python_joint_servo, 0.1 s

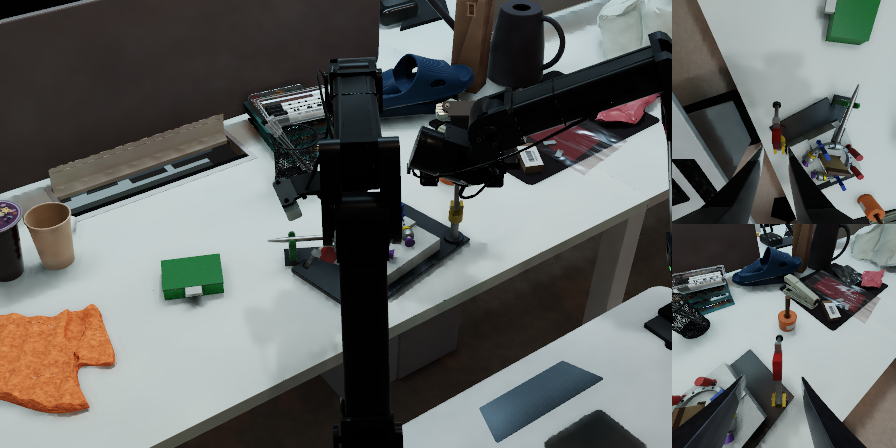R joints 46 103 77 -48 56 72, 365 -134 146, 69 -46 -56, -56 -83 0, 59. L joints -34 111 107 -88 -11 -106, 317 131 149, 4 15 -99, 96 -29 0, 27. Camera -506 682 918, 67 -44 -60, -56 -83 0
right.servo_j([0.809, 1.791, 1.338, -0.833, 0.981, 1.252])
right.gripper.move(0.059)
left.servo_j([-0.591, 1.935, 1.870, -1.527, -0.185, -1.850])
left.gripper.move(0.027)

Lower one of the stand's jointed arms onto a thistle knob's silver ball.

right.servo_j([0.773, 1.799, 1.315, -0.758, 1.009, 1.201])
left.servo_j([-0.581, 1.928, 1.804, -1.471, -0.209, -1.860])
left.gripper.move(0.028)
